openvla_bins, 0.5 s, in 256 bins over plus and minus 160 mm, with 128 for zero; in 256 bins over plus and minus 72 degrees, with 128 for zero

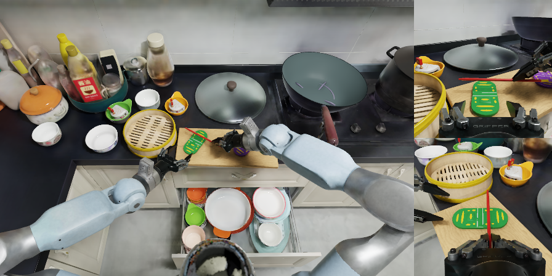R 25 15 1005, -64 3 76, 54 -69 49, 6. L -91 47 978, 49 -42 76, 85 43 -31, 73. Camera 891, 0 -58 -82

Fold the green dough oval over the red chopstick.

128 140 146 128 127 127 0 147 121 168 128 128 128 171
